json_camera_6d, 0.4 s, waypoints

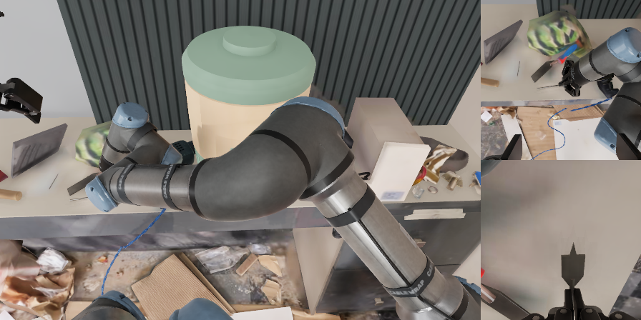R -398 95 984, -46 65 60, 20 74 -65, 5. L -388 -69 574, -2 33 94, 100 -2 3, 88. Camera 774, 3 -74 -68
{"right": {"position": [-0.398, 0.095, 0.984], "rotation": [0.864, 0.180, 0.471, 0.199, 0.736, -0.647], "gripper": 0.005}, "left": {"position": [-0.388, -0.069, 0.574], "rotation": [-0.029, -0.943, 0.332, 0.999, -0.020, 0.031], "gripper": 0.088}}

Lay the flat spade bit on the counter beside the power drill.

{"right": {"position": [-0.398, 0.099, 0.990], "rotation": [0.863, 0.179, 0.472, 0.201, 0.735, -0.648], "gripper": 0.000}, "left": {"position": [-0.388, -0.069, 0.574], "rotation": [-0.029, -0.943, 0.332, 0.999, -0.020, 0.031], "gripper": 0.088}}
